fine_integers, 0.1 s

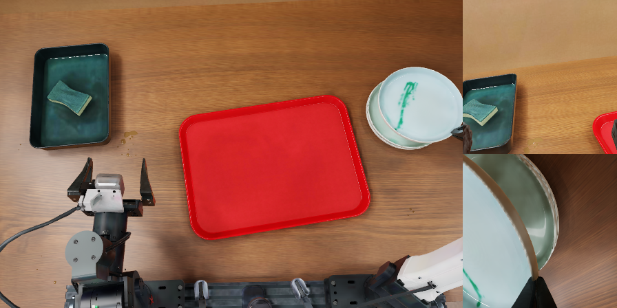R 316 -437 113, 29 26 -92, -71 -58 -39, 2. L 242 258 185, 100 -2 -9, -3 -100 -9, 97. Camera 41 43 888, 30 0 -95, -3 -100 -1
31606,-43741,11288,-24935,11817,-2195,163,24207,25846,18521,-22878,1247,-20866,9660

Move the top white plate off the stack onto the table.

28537,-45884,13700,-25423,10827,-2734,0,24207,25844,18538,-22862,1252,-20881,9660
